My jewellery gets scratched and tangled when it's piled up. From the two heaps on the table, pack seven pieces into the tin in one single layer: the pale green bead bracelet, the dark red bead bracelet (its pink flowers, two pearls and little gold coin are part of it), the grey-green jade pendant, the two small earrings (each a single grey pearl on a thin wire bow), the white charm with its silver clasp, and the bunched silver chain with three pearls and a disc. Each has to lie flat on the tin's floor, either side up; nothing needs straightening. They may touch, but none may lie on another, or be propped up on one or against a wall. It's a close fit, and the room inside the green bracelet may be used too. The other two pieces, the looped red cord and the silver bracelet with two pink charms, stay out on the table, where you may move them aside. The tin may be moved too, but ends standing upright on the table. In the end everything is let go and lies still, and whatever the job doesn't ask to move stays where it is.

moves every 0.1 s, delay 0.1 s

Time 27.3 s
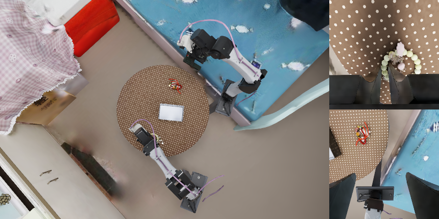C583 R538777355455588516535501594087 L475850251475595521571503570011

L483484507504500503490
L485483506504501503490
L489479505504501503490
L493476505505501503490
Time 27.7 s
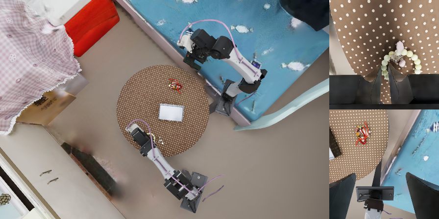C583 R538777355455588516535501594087 L470847251472594522570504571011

L497473505506501504490
L499467504507501505490
L500468505507501505490
L500470504507500504490
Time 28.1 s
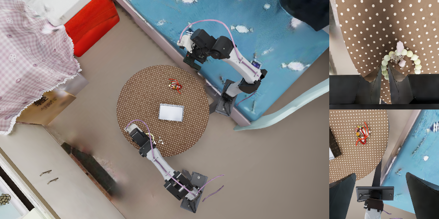C583 R538777355455588516535501594087 L469845251471593523571504571011

L501477503505500503490
L502481503505500502490
L502481503504500502490
L502482503504500502490
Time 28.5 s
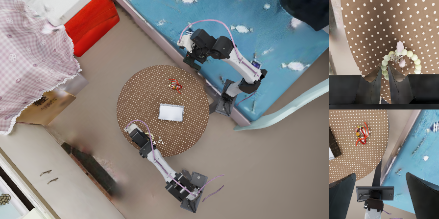C583 R538777355455588516535501594087 L468843252470592525571504571011

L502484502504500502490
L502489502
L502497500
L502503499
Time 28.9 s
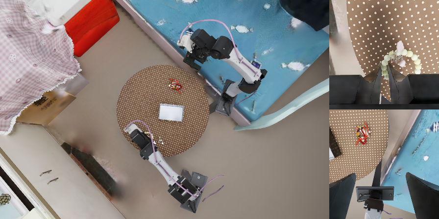C583 R538777355455588516535501594087 L468837253467590529571503571005

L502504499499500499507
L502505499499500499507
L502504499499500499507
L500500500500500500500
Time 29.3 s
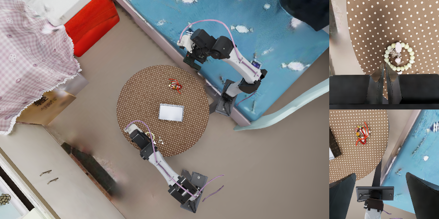C583 R538777355455588516535501594087 L468838253468590529571503570003

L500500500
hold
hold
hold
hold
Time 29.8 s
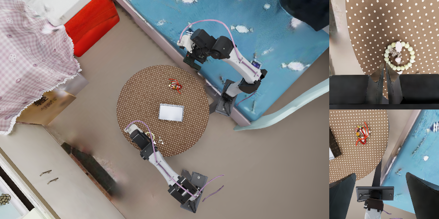C583 R538777355455588516535501594087 L469838252468590529571503570004

L507493507498498493515
L515488513496497486515
L520489529496494479508
L525498541497493475500
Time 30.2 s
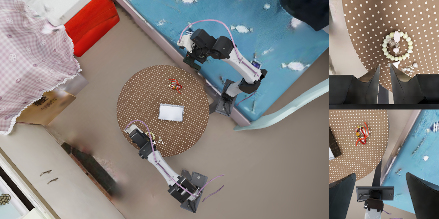C583 R538777355455588516535501594087 L472835251477595522569499572018

L523518534499494481500
L514530523500496489500
L506524513501497495500
L502519509
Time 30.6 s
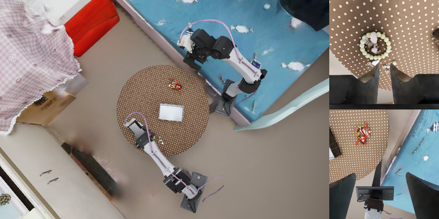C583 R538777355455588516535501594087 L478837259493598520564489576018

L503516505
L503515504
L503514503
L503513503
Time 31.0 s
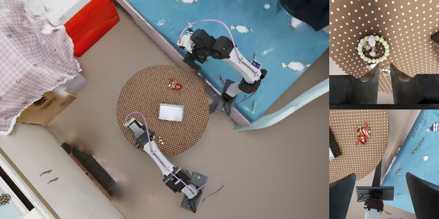C583 R538777355455588516535501594087 L478838260493598521563488577018

L503513503
L503513503
L503511503
L502506503
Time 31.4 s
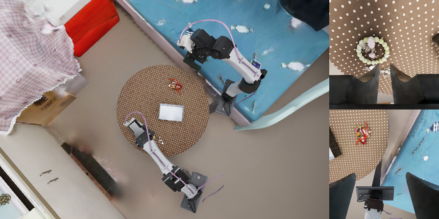C583 R538777355455588516535501594087 L478840260495598519563488577018

L500501502
L499499502
L498499501
L498499501
L499499501
L499499501
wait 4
L500503501
L500508502
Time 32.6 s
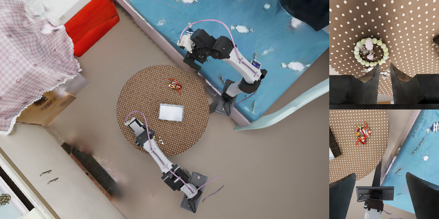C583 R538777355455588516535501594087 L479842261495598519563488577018

L502514502
L505519500
L508520497497501498500
L509521494496501498500
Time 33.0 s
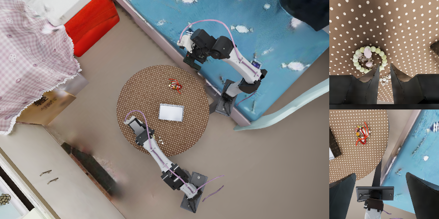C583 R538777355455588516535501594087 L477844264493597522564487576018

L508518494496500498500
L507515493497500498500
L506513493497500499500
L506512493497500499500
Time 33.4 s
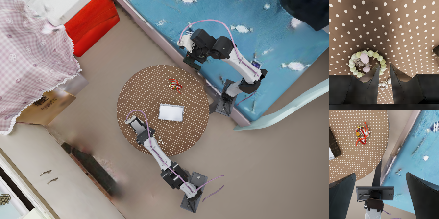C583 R538777355455588516535501594087 L478847264493597522564487576018

L506509493497500498500
L505508492497500498500
L505508492497500498500
L505507492497500498500
L505507493497500498500
